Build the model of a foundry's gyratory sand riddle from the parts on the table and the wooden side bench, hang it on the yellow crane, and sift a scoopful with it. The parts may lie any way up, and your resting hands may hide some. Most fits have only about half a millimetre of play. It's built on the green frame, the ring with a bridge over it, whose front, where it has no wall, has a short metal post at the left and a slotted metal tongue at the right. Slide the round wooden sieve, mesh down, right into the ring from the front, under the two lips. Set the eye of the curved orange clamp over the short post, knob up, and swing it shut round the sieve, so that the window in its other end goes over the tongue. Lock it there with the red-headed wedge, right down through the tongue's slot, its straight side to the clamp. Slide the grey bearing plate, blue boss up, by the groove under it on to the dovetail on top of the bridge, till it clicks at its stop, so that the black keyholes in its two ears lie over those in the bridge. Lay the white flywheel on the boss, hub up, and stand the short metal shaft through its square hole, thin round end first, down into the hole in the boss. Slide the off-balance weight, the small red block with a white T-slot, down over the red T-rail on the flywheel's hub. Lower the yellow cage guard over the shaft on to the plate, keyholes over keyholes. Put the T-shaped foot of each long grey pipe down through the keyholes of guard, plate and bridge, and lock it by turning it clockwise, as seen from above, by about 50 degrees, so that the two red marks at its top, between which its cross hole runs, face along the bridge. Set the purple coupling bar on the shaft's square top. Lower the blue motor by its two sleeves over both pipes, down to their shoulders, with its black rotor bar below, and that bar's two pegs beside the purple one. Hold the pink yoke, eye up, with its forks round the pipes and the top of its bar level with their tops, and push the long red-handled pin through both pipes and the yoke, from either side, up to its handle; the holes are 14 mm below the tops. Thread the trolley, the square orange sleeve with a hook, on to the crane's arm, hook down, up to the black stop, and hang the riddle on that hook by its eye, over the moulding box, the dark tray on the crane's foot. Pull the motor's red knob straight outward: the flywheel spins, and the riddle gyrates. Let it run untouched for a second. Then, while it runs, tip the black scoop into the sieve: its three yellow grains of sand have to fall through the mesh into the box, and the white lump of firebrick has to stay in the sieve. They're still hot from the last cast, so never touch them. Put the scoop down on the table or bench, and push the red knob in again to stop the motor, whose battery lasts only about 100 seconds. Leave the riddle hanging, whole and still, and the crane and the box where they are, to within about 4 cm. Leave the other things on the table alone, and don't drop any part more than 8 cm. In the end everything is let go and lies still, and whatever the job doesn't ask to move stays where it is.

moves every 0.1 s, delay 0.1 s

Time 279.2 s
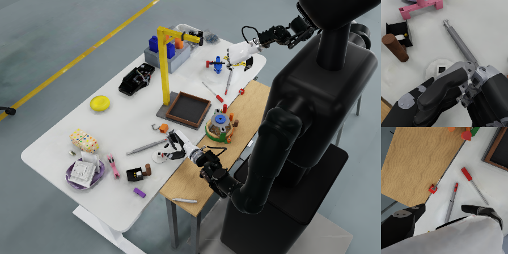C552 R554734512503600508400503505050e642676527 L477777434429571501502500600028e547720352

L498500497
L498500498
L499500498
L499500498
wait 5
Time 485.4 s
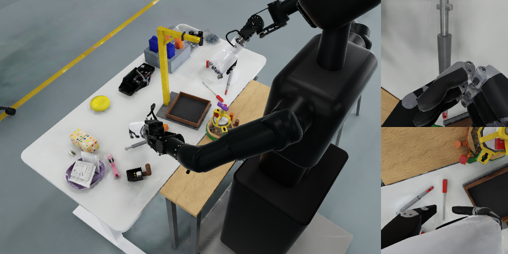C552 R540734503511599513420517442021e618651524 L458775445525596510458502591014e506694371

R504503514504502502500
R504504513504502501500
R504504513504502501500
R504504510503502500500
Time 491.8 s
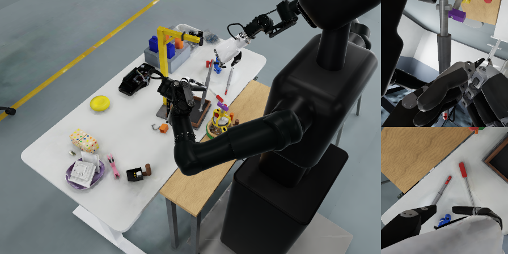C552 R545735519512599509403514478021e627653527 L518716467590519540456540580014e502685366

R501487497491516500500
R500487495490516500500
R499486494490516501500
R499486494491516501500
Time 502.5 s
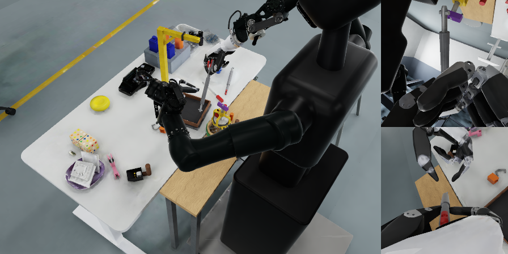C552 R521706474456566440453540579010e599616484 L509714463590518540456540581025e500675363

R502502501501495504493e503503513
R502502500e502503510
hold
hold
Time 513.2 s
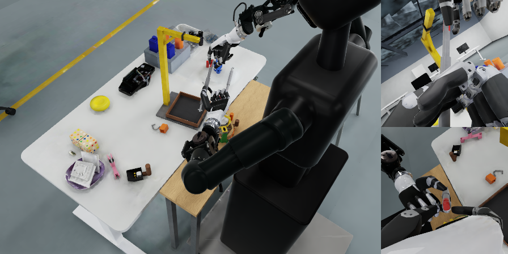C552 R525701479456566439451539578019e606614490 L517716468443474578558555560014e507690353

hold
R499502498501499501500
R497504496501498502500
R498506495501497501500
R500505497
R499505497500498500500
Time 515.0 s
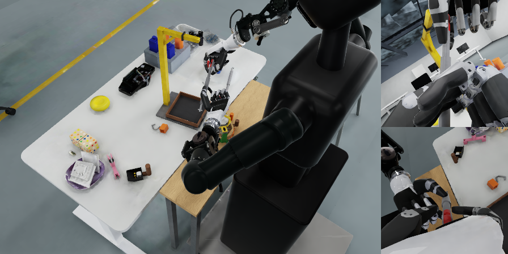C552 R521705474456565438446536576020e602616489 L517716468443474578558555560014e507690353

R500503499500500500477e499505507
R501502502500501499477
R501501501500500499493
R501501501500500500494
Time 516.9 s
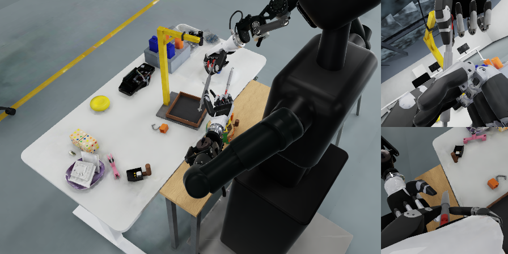C552 R521706474456566439446536576009e601617490 L520718462443474578558554561025e509689350

L506502494
L506501494
L505500496
L503500498
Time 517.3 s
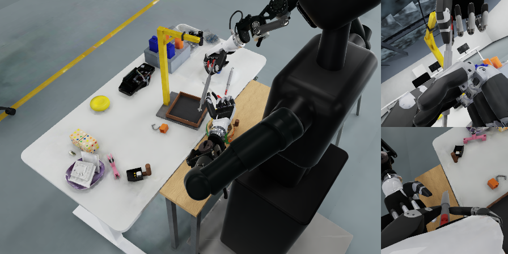C552 R521706474456566439446536576009e601617490 L522718460443474578558554561025e509689348

L503499499
L503499499
L502499499
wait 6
L498502486497499501500
L496505471494498501500
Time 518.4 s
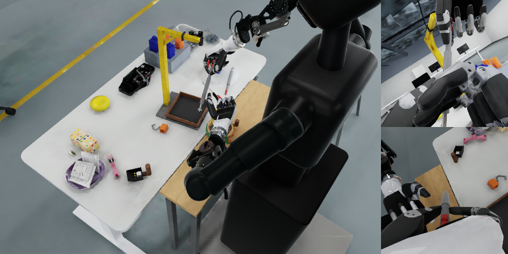C552 R521706474456566438446535576009e601617490 L522718459443474578558554560025e510688347

L494507465492498501500
L495511467492498500500
L495516468493498500500
L496518469493499501500
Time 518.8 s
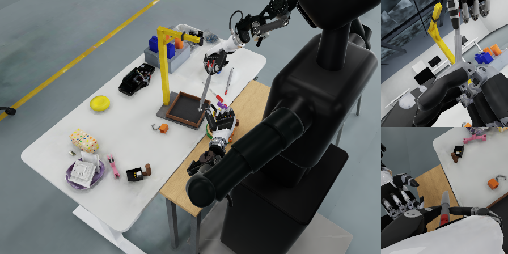C552 R521706474456566438446535576009e601617490 L521722446442481579556561556025e511680339

L496522471493499501500
L496525473494498501500
L496525476494498501500
L497517485496499500500
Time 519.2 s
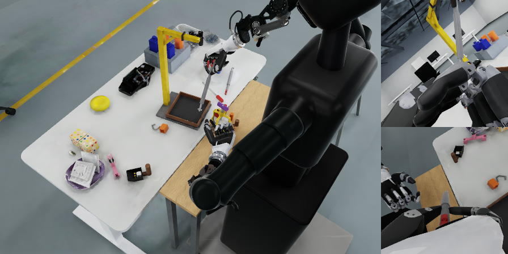C552 R521706474456566438446535576009e601617490 L519730434440487579555566552025e513676334

L498513488497500500500
L498514489497499500500
L497514489497499501500
L498511491
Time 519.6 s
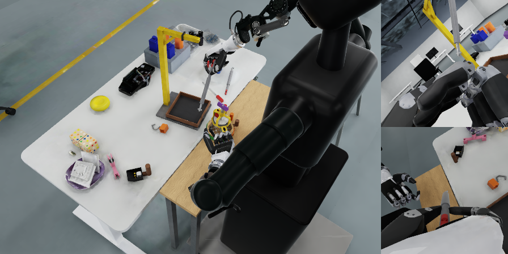C552 R521706474456566438446535576009e601617490 L519736429440491579554568549025e514676333

L499509493498500500500
L500508495
L499507495
L499507495499499500500
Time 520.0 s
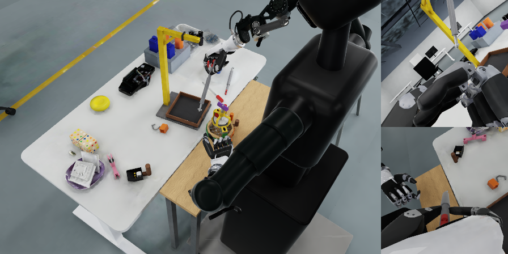C552 R521706474456566438446535576009e601617490 L518739426440492580554570548025e514676333

L499507496
L499507496499500500500
L500504498
hold
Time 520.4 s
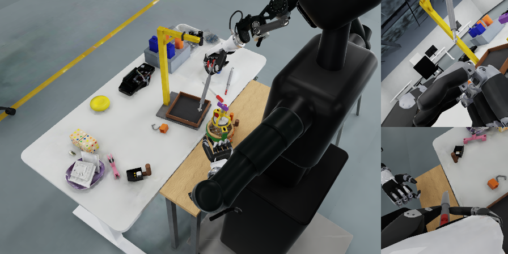C552 R521706474456566438446535576009e601617490 L518741425440493579554570547025e515677333

hold
hold
R504499496501497500494
R509498492501495501494
R512497491502494502494
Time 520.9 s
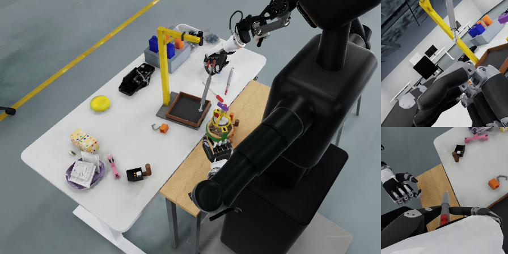C552 R522706473458566438444535575009e602617490 L518741425440493579554570547025e515677333

R512496491502494502494
R512496491502494501494
R511497492502495501494
R510498492503492502494
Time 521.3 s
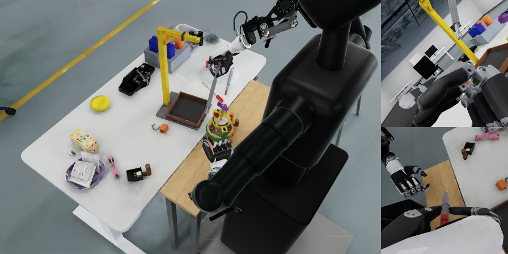C552 R527705469462567436437532571009e604615490 L518741425440493579554570547025e515677333

R511499491504489503494
R512499492503489502494
R512500492504487502494e507499506
R512501492505486503494
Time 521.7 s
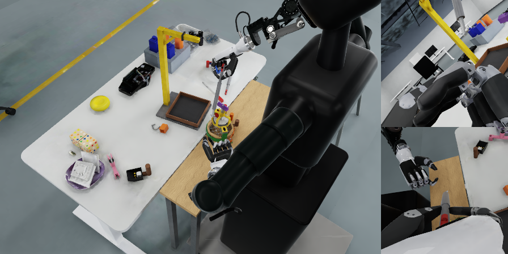C552 R531704465470569434425525561009e607613490 L518741425440493579554570547025e515677333

R510502493502490502494
R509502494503489502494
R511502493505485503494
R508502495503490502494
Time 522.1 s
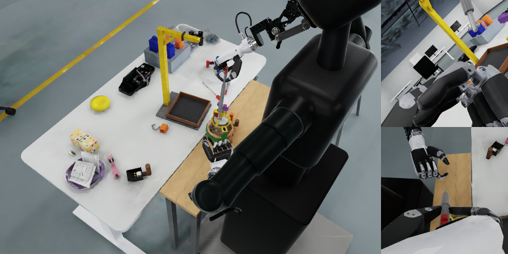C552 R535705462479572434413518547009e608613491 L518741425440493579554570547025e515677333

R507502495503490502494
R509503493505485503494
R511504492506483503494
R510504493506483503494
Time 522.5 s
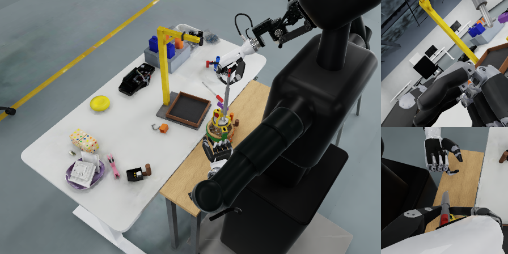C552 R538706459489575435405512530009e609613491 L518741425440493579554570547025e515677333

R509505493505483503494e499504506
R508506494505483503494e499505507
R507506495505483503494
R507506496505483503494
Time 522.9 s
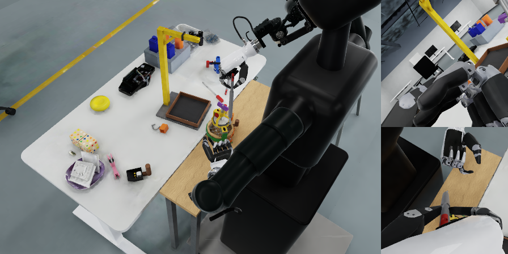C552 R541707456501580440400505504009e608614492 L518741425440493579554570547025e515677333

R506507496505483503494
R505507496506483503494
R505508496506483503494
R504508497506483504494e494506504
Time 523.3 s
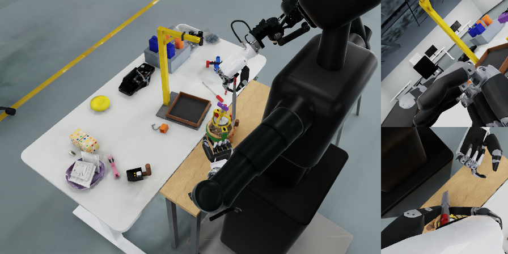C552 R544710454512585449402500478009e606615492 L518741425440493579554570547025e515677333

R503508498505483504494e493508505
R502507498504484503494
R502509499506484503494
R501510499506483503494
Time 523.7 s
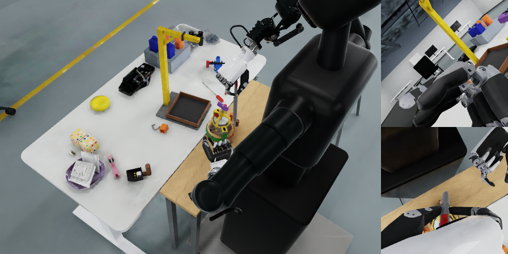C552 R545712452518590460411497454009e603618493 L518741425440493579554570547025e515677333

R501510499506483503494e491510506
R500510500506483503494e492512509
R498510502504484503494
R497511502505483504494
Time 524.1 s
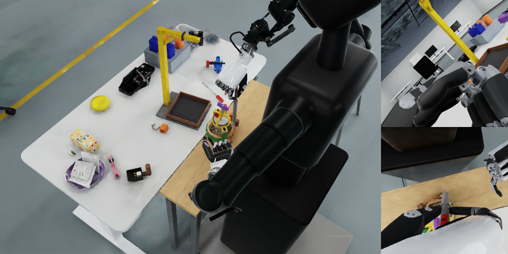C552 R546716452522594474427498432009e599621494 L518741425440493579554570547026e515677333

R496512502505484503494
R495512503504486502494e492517511
R497508503502493501494e498514516
R497506505501498500494
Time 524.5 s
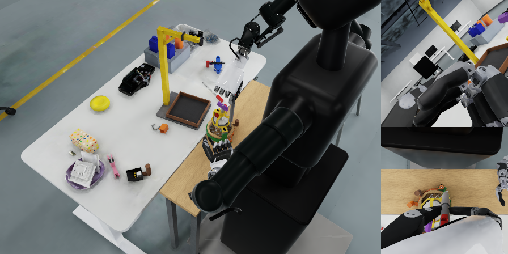C552 R544720453522596485444500417009e595626495 L518741425440493579554570547026e515677333

R496505505501497501494
R495505504501496501494e497511508
R495506504501497500494e498512510
R496505504500499500494
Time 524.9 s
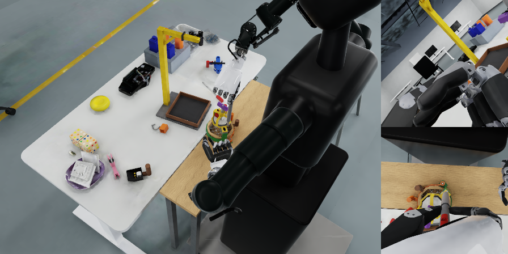C552 R542722454521597488448501414009e595629498 L518741425440493579554570547026e515677333

R497505503500499500494
R498505502501498500494
R499504502
R499504501e501508508
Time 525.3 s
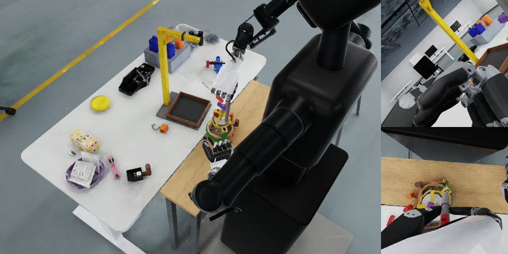C552 R541723455521597489450501413009e594632499 L518741425440493579554570547026e515677333

R499506501e501510510
R499506503
R500504502500500500494
R500503501
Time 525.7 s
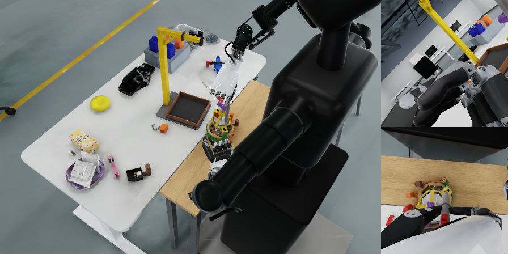C552 R541725456521597490451502413009e594635501 L518741425440493579554570547026e515677333

R500505500
R500506500
R501506500e501508506
R501506500e501508507
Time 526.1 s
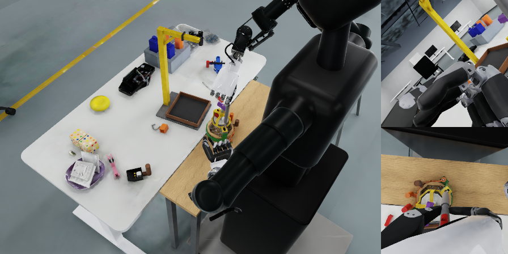C552 R540726456521597490451502413009e593636502 L518741425440493579554570547026e515677333

R500506502
R500505501
R500505500
R501504500
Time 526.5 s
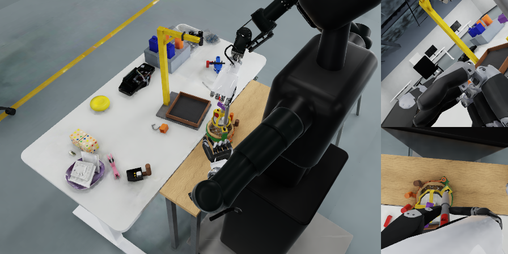C552 R540728456521597490451501413009e593638503 L518741425440493579554570547026e515677333

R501503501
hold
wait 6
R500500499500502500494
R500499498500505500494
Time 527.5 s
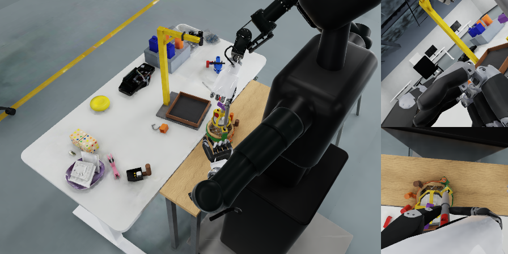C552 R540729456521597490450501413009e593638503 L518741425440493579554570547026e515677333

R500499497500506500494
R499498498500506501494
R500498499500503501494
hold
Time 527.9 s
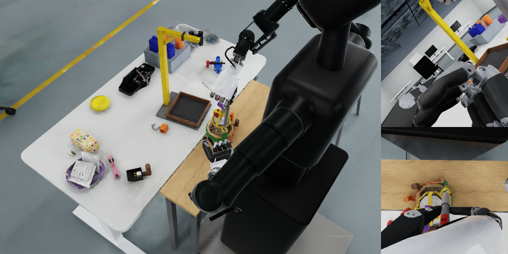C552 R540729455520597488444501417009e594637503 L518741425440493579554570547026e515677333

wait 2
R499499501
R498499502
R498499502
hold
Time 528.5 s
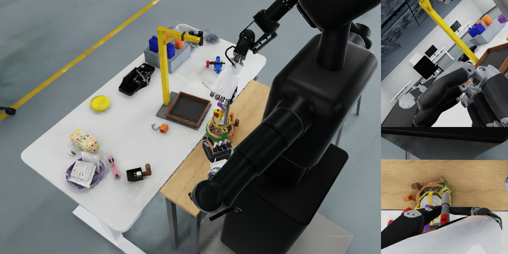C552 R540728455519597488444501417009e594637503 L518741425440493579554570547026e515677333

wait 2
R500502500
R500504500
R501505499
R501504499
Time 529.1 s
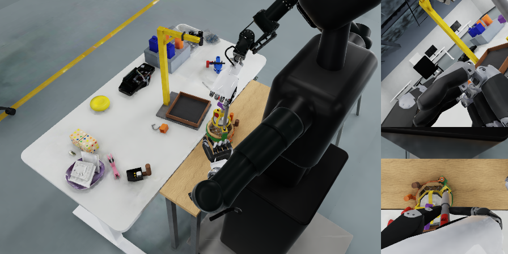C552 R540729455519597488444501417009e594637503 L518741425440493579554570547026e515677333

R501503499
R501503499
R501504500
R501505500
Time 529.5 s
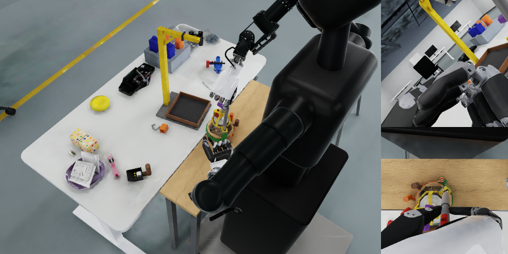C552 R540730455519597488444501417009e593638504 L518741425440493579554570547026e515677333

R500506499e500508505
R500506499e500509506
R500504500
R500500500
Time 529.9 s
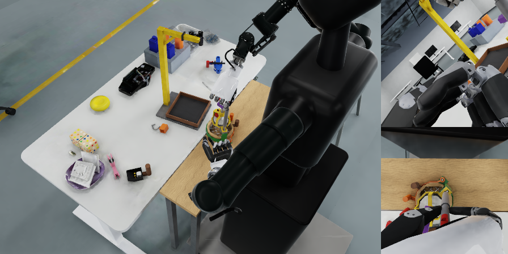C552 R540732455519597488444501417009e593640505 L518741425440493579554570547026e515677333

R500500500
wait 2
R500502499
R500504499
R500505499
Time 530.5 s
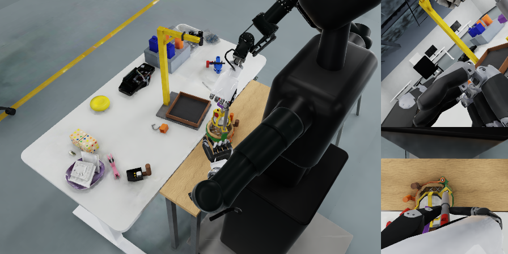C552 R540732455519597488444501417009e593641505 L518741425440493579554570547026e515677333

R500506500
R500504500
R501504499
R500505499
